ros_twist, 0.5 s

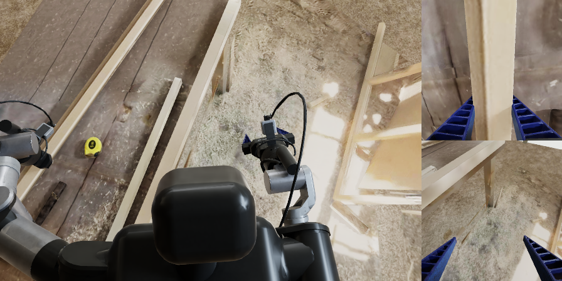R 447 -231 116, 82 11 -56, 14 -99 2, 103. L 445 542 42, 26 11 -96, -51 -83 -24, 48. Camera -48 -34 1260, 39 -2 -92, -8 -100 -1

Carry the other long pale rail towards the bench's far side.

right_twist: {linear: {x: 0.000, y: 0.000, z: 0.000}, angular: {x: 0.00, y: 0.00, z: 0.00}}
right_gripper: {position: 0.103}
left_twist: {linear: {x: 0.000, y: 0.000, z: -0.019}, angular: {x: 0.00, y: 0.00, z: 0.00}}
left_gripper: {position: 0.004}
